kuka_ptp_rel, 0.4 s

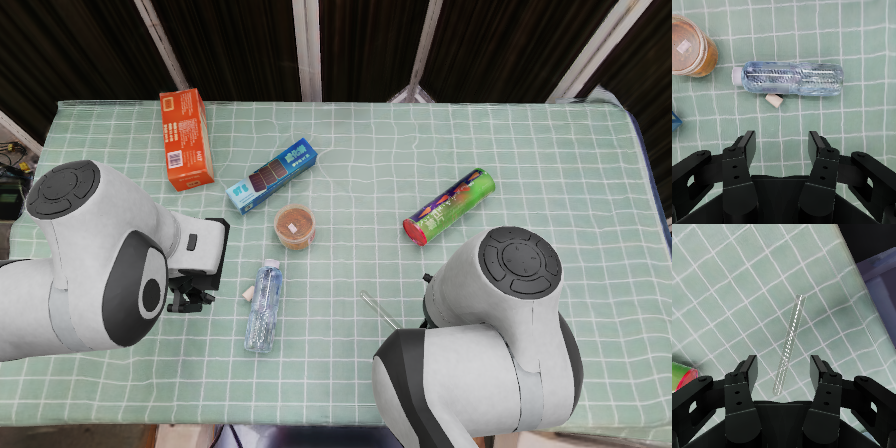R joints 0 -23 18 -163 11 141 83, 337 -151 170, 0 0 -100, -87 49 0, 48. L joints -6 -14 3 -157 -13 142 53, 384 208 165, -1 -14 -99, -100 3 0, 48. Camera 226 5 835, 37 0 -93, 5 -100 2

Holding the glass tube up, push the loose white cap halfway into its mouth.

R: PTP_REL {A1 -1.09, A2 7.08, A3 2.47, A4 -0.43, A5 -1.54, A6 7.62, A7 8.07}
R: GRIP(48.0)
L: PTP_REL {A1 -1.73, A2 6.33, A3 0.07, A4 0.58, A5 -6.37, A6 5.41, A7 5.01}
